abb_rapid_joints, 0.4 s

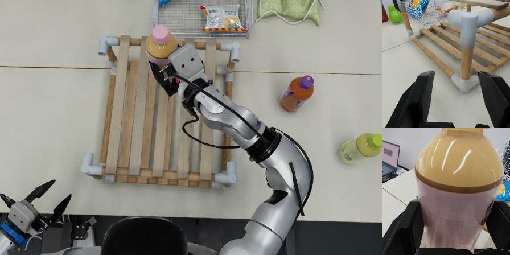R joints -83 -46 44 -1 88 32 -19, 409 6 283, 77 60 -21, 61 -79 -3, 53. L joints 37 101 -48 0 -69 -90 -19, 151 242 126, 77 -60 -22, -63 -77 -8, 46. Camera 75 -54 947, 26 0 -96, 1 -100 0
T_ROB_R: MoveAbsJ [-82.6,-46.1,44.4,-0.5,88.2,31.7,-18.5], vmax, fine, tool0;
T_ROB_R: g_MoveTo 53.1;
T_ROB_L: MoveAbsJ [37.3,100.8,-47.7,-0.1,-69.2,-90.4,-18.9], vmax, fine, tool0;
T_ROB_L: g_MoveTo 46.1;

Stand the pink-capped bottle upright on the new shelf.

T_ROB_R: MoveAbsJ [-89.7,-27.9,48.7,21.1,75.4,27.9,-3.1], vmax, fine, tool0;
T_ROB_R: g_MoveTo 46.1;
